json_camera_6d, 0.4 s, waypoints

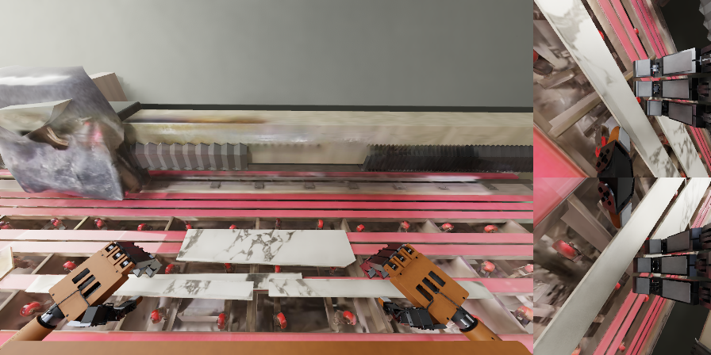R 373 365 592, -1 74 67, -30 64 -71, 33, tips -132 -51 134, -153 -109 124, -111 -122 124, -84 -143 112. L -414 359 591, -1 74 67, -21 -66 72, 33, tips -132 58 131, -148 118 120, -105 127 121, -77 148 112. Base. Camera 716, 1 -77 -63
{"right": {"position": [0.373, 0.365, 0.592], "rotation": [0.954, 0.206, -0.216, -0.299, 0.639, -0.709], "gripper": 0.033, "thumb": [-0.132, -0.051, 0.134], "index": [-0.153, -0.109, 0.124], "middle": [-0.111, -0.122, 0.124], "ring": [-0.084, -0.143, 0.112]}, "left": {"position": [-0.414, 0.359, 0.591], "rotation": [-0.979, 0.129, -0.160, -0.206, -0.660, 0.723], "gripper": 0.033, "thumb": [-0.132, 0.058, 0.131], "index": [-0.148, 0.118, 0.120], "middle": [-0.105, 0.127, 0.121], "ring": [-0.077, 0.148, 0.112]}, "base": [0.000, 0.000, 0.000]}

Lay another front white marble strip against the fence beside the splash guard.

{"right": {"position": [0.373, 0.365, 0.591], "rotation": [0.955, 0.207, -0.212, -0.296, 0.637, -0.711], "gripper": 0.032, "thumb": [-0.133, -0.051, 0.133], "index": [-0.154, -0.109, 0.124], "middle": [-0.111, -0.122, 0.125], "ring": [-0.084, -0.143, 0.112]}, "left": {"position": [-0.414, 0.359, 0.592], "rotation": [-0.978, 0.128, -0.162, -0.206, -0.660, 0.722], "gripper": 0.031, "thumb": [-0.133, 0.058, 0.131], "index": [-0.148, 0.118, 0.119], "middle": [-0.105, 0.127, 0.121], "ring": [-0.077, 0.148, 0.112]}, "base": [0.020, -0.001, 0.000]}
